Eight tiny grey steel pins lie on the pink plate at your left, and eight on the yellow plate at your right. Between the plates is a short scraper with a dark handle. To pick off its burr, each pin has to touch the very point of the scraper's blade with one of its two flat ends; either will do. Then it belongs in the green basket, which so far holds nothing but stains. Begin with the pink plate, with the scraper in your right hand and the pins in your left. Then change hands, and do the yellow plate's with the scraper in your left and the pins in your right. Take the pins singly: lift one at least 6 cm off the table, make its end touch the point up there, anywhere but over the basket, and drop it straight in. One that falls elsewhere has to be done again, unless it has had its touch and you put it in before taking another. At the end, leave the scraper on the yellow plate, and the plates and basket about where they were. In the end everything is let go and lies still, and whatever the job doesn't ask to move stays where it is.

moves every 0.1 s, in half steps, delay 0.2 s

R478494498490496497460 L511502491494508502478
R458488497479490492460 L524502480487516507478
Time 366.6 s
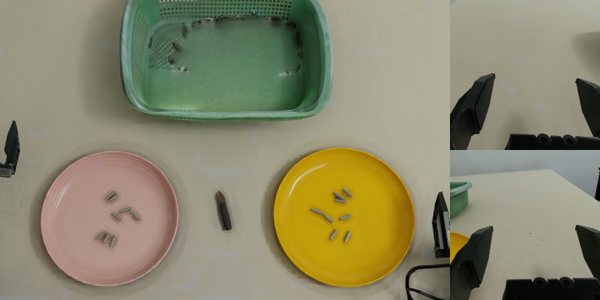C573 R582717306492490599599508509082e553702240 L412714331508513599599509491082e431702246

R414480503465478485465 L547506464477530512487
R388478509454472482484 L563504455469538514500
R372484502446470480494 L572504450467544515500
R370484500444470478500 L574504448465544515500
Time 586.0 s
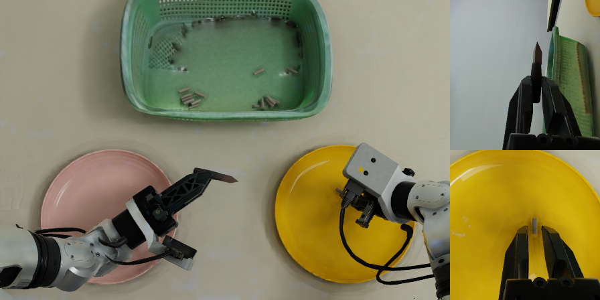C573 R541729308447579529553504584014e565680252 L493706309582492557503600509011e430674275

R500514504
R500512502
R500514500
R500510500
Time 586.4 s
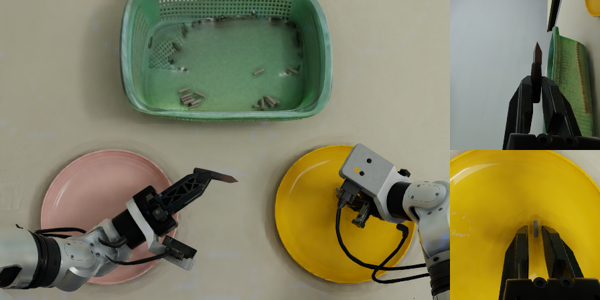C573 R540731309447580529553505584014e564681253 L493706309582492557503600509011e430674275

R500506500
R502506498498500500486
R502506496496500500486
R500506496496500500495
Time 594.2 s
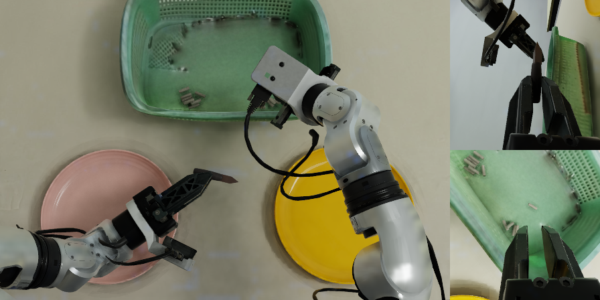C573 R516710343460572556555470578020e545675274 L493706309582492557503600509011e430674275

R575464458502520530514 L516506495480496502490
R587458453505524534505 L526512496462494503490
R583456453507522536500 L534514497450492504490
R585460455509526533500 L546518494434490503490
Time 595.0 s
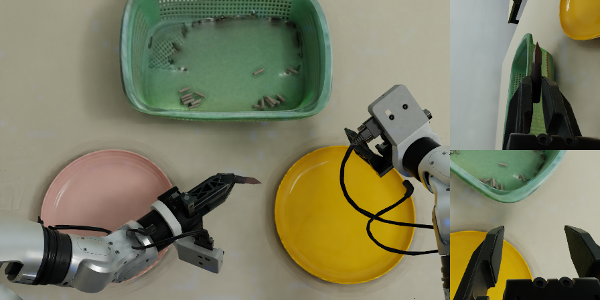C573 R547705328460560569581488558059e565677252 L502709308577522559498594467011e433670278

R599490456518538519500 L559522487412484507490e544508521
R601492456517540517500 L557518489412484505490
R605492456517542517500 L557518487412484505490
R590490465517536513500e500514452 L557514489416484505490
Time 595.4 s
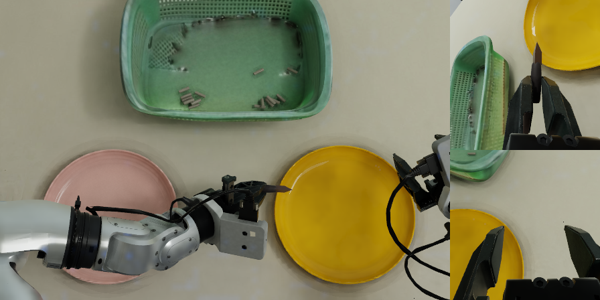C573 R563708318470553579592496538059e570678239 L512714306571554545498566425011e440671282

R576488472515530509500e497514466 L559514489418484504490
R547486486510518503500 L555520490430484504490
R527490492504508500500 L553524490440486501490
R512494497 L551532490458490499490
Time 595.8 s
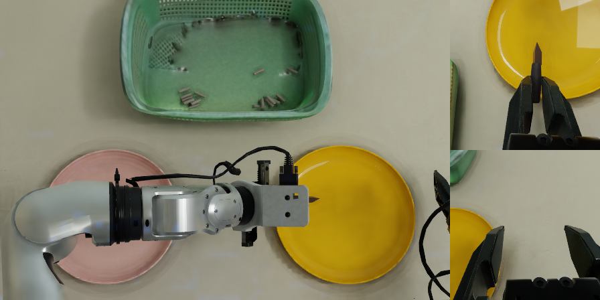C573 R576709312482545587598502519059e570680231 L522719304564574519502524403011e452671285

R510498495 L552538492472492498490
R508498495 L544534493484496497490
R508500495 L530534494492496497490
R506500496 L516524499
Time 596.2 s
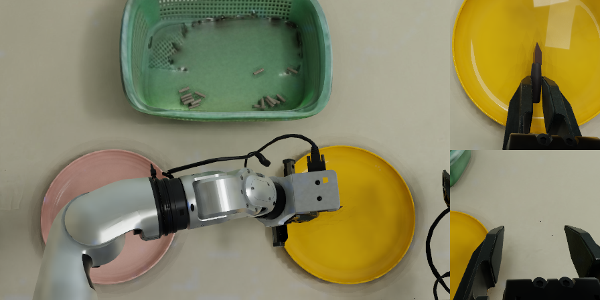C573 R578708312483544588598502518059e570680230 L531726301563578505507501400011e464674285

R504500498 L510520497
L508512497
L506508496
L508502493
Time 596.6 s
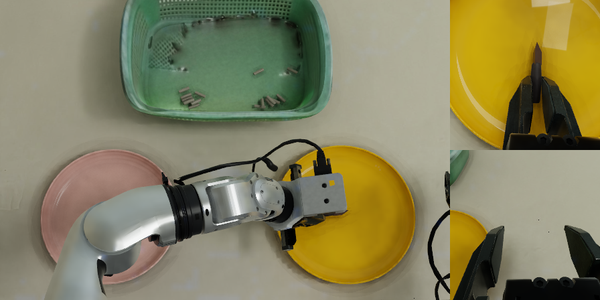C573 R579708311484544588599502517059e570680230 L533731302563578505509499400011e467677283

L506502494
L506500494496502498514
L503500492496502498514
L503500492498502498511
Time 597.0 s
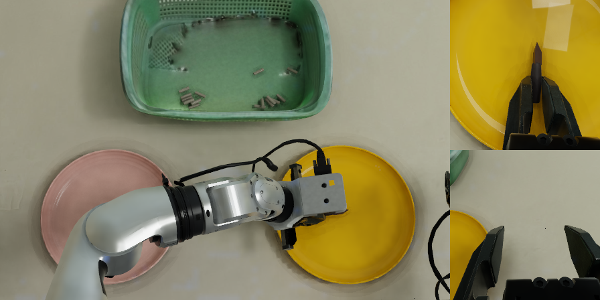C573 R579708311484544588599502517059e570680230 L533731302563577505509499400011e467678283

L505498492
L504498494
L504498498
L504498498
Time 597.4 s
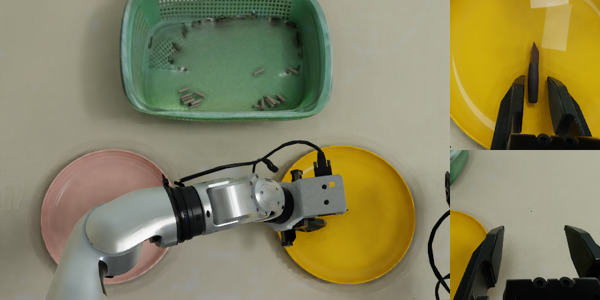C573 R579708311484544588599502517059e570680230 L533732301563577504508499400023e467678283

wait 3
L498486500
L496474500
L478456500500498500500
L466442503500494500500
L446440504500490498537
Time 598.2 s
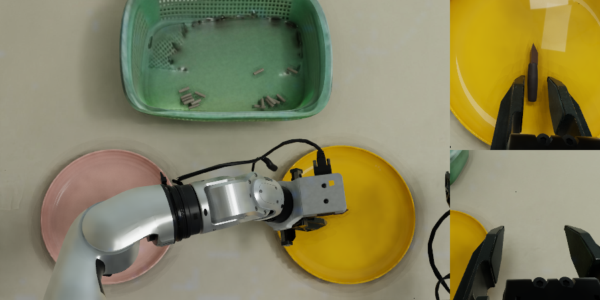C573 R579708311484544588599502517059e570680230 L533729302564577504508499400023e465677284

L442442499500490496537
L424448500500486496523
L416456499500484494505
L404462500500482494500
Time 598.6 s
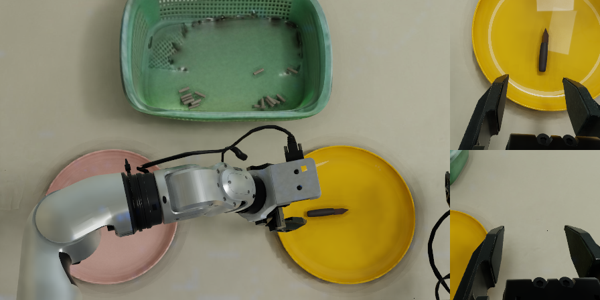C573 R579708311484544588599502517059e570680230 L522720304564576510516500401057e454672285

L404462500499482492500
L402462502501482492500
L402462504501482492500
L422466502501486492500e434488449
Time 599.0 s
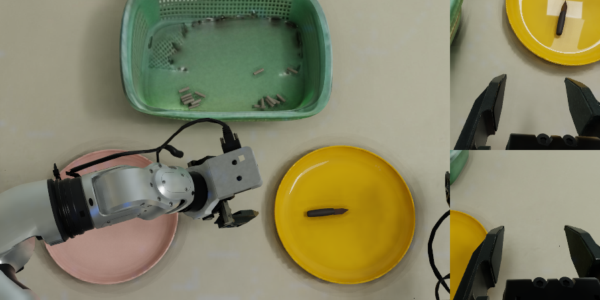C573 R579708311484544588599502517059e570680230 L504714306564575519529499404059e437669280

L442472501499488492500e453494458
L474482500502496494500
L486488505
L500494502
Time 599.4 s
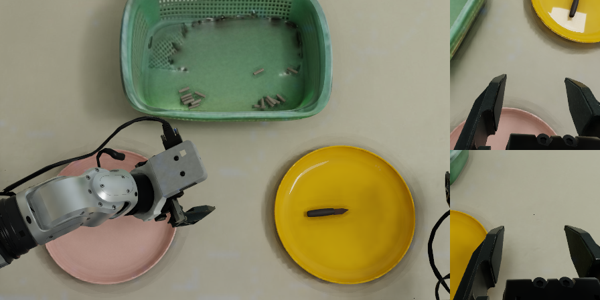C573 R579708311484544588599502517059e570680230 L490709306565572524538497408059e425666272

L498496502
L496498502
L496498502
L498500502
hold
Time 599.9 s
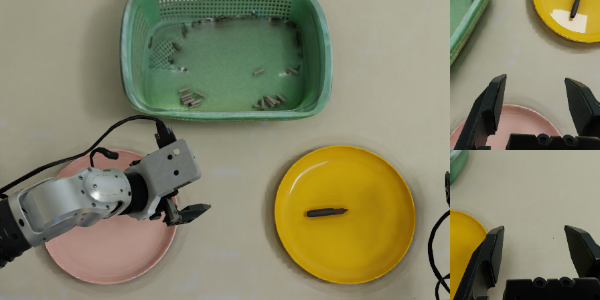C573 R579708311484544588599502517059e570680230 L489708306566571525538498408059e424666271

hold
hold
hold
hold
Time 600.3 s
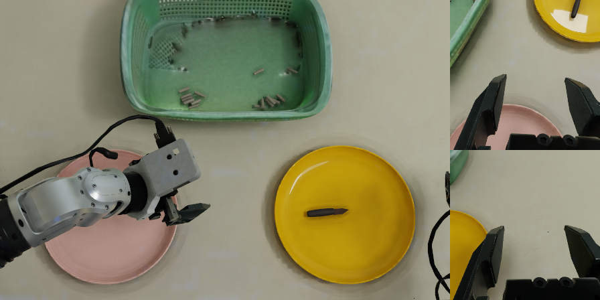C573 R579708311484544588599502517059e570680230 L489708306565571525538498408059e424666271

hold
hold
hold
hold
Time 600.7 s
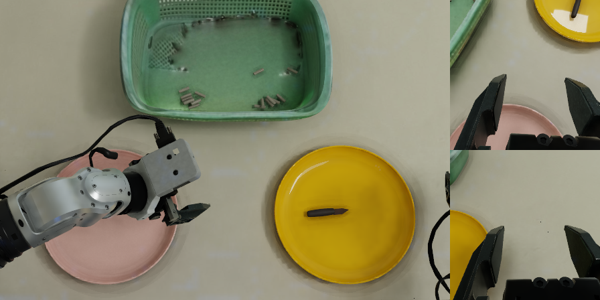C573 R579708311484544588599502517059e570680230 L489708306565571525538498408059e424666271

hold
hold
hold
hold
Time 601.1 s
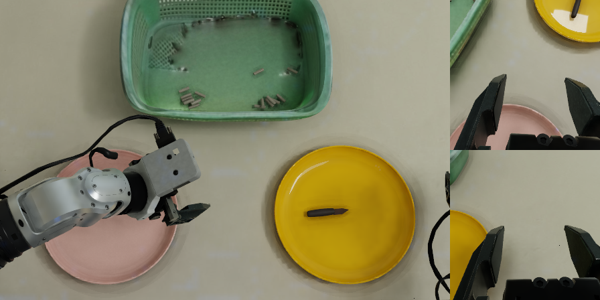C573 R579708311484544588599502517059e570680230 L489708306565571525538498408059e424666271

done
